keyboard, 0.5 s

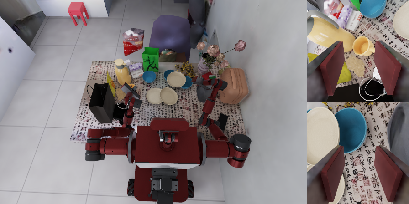R 369 1190 794, -20 84 51, 88 37 -28, 34. L -189 1088 685, -1 67 74, 69 54 -48, 34. Camera 1375, -1 89 46, 100 2 0

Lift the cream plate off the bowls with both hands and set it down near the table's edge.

R> a47 f43 w52 k8 e3 j8
